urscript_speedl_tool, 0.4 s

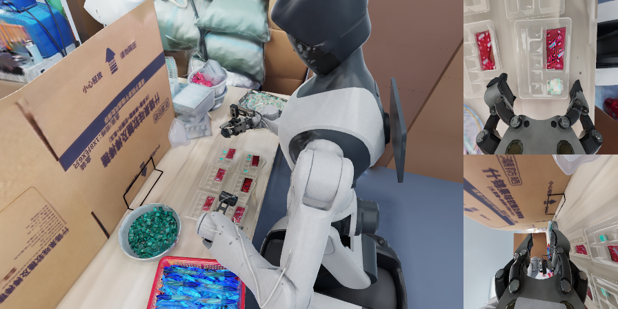R -50 861 984, -96 9 -27, 9 100 2, 34. L -23 1007 575, 17 82 55, 92 7 -38, 114. Camera 1027, 0 72 69, 100 1 0

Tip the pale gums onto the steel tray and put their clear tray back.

speedl(in_tool([0.000, 0.000, 0.000, 0.00, 0.00, 0.00]), a=5) # right
rq_move(183) # right
speedl(in_tool([-0.008, 0.000, 0.012, 0.01, -0.01, -0.01]), a=5) # left
rq_move(33) # left
